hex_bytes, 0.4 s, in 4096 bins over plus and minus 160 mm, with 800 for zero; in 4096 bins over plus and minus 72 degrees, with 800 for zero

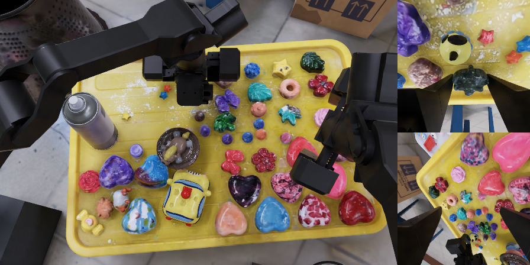R 206 553 193, 3 91 42, -42 39 -82, 86. L -11 664 354, 4 97 24, -100 4 2, 47. Camera 679, 0 95 32, 100 0 0

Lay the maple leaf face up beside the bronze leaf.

8008008008008008000007FA7EF7F180080D7FE4F9
